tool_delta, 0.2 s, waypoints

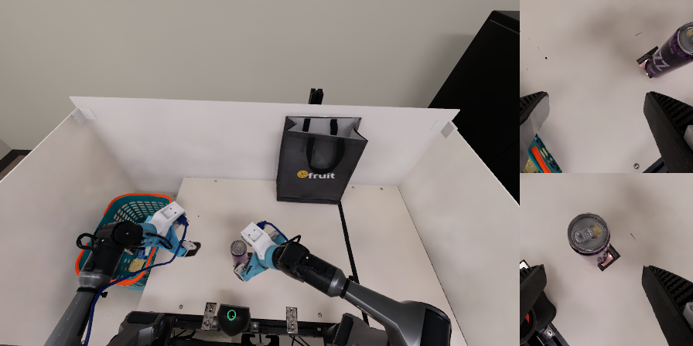R -16 694 262, -40 84 37, 69 0 73, 94. L -235 676 311, 35 85 40, 76 -1 -65, 93. Camera 886, 1 76 65, 100 -1 0

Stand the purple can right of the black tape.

R503496511500500500500 L500500500500500500501
